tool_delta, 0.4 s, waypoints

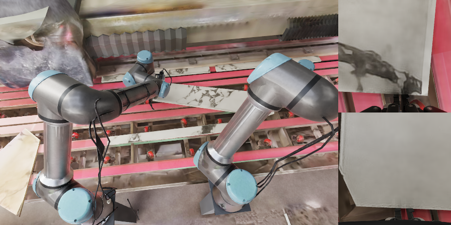R 599 988 626, 0 100 0, 11 0 99, 10. L -131 987 706, 0 100 0, -10 0 -99, 6. Camera 1002, -2 86 50, 100 2 0

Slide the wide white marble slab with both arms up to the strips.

R504521499500500496499 L502500500500500497501
